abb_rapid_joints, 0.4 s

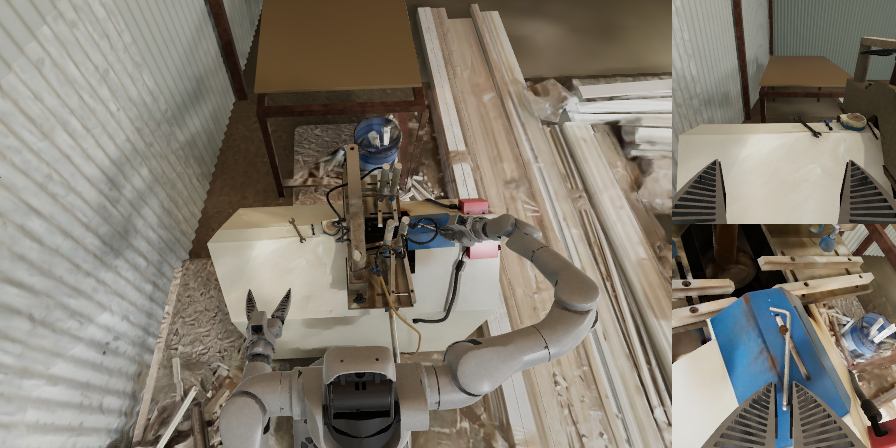R joints 62 -75 -143 -89 42 -4 32, 588 -368 15, 43 34 -84, 88 -38 30, 14. L joints 128 -4 -8 -164 -5 18 -7, 338 254 120, 93 -2 -37, -1 -100 1, 117. Camera -101 31 1326, 49 0 -87, -3 -100 -2
T_ROB_R: MoveAbsJ [62.4,-75.1,-143.1,-89.1,42.4,-3.6,32.3], vmax, fine, tool0;
T_ROB_R: g_MoveTo 13.7;
T_ROB_L: MoveAbsJ [128.0,-3.6,-8.3,-163.9,-5.2,17.7,-6.9], vmax, fine, tool0;
T_ROB_L: g_MoveTo 117.3;

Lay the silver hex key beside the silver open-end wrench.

T_ROB_R: MoveAbsJ [64.1,-76.5,-143.6,-93.4,42.4,-9.3,28.7], vmax, fine, tool0;
T_ROB_R: g_MoveTo 14.1;
